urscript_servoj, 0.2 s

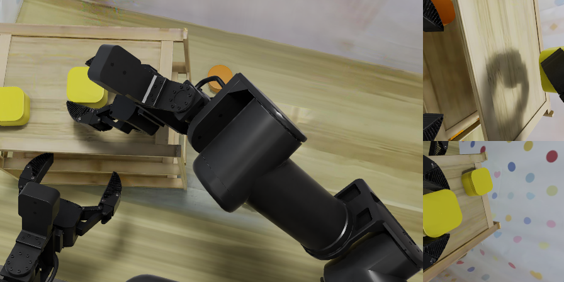R joints -33 -2 50 -118 -9 76 27, 371 225 344, 20 78 -60, 97 -25 0, 61. L joints 57 12 5 -144 7 26 -1, 274 234 211, 81 -11 -57, -15 -99 -2, 105. Camera 158 -1 1207, 18 3 -98, 15 -99 0
servoj([-0.5751, -0.0413, 0.8762, -2.0575, -0.1634, 1.3220, 0.4741]) # right
rq_move(108) # right
servoj([0.9947, 0.2106, 0.0822, -2.5068, 0.1286, 0.4600, -0.0216]) # left
rq_move(0) # left

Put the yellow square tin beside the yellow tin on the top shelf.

servoj([-0.5681, -0.0230, 0.8877, -2.0450, -0.1621, 1.3219, 0.4667]) # right
rq_move(154) # right
